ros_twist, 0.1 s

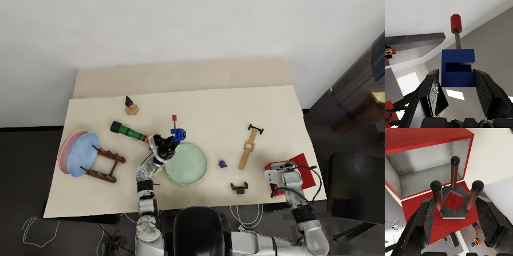R 255 -380 130, 44 -38 -82, 90 14 42, 49. L 367 67 227, 42 -57 71, -37 61 70, 41. Camera 29 24 1023, 43 -3 -90, -3 -100 1

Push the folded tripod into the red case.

right_twist: {linear: {x: 0.009, y: -0.021, z: -0.049}, angular: {x: 0.04, y: 0.02, z: 0.06}}
right_gripper: {position: 0.006}
left_twist: {linear: {x: 0.000, y: 0.000, z: 0.000}, angular: {x: 0.00, y: 0.00, z: 0.00}}
left_gripper: {position: 0.000}
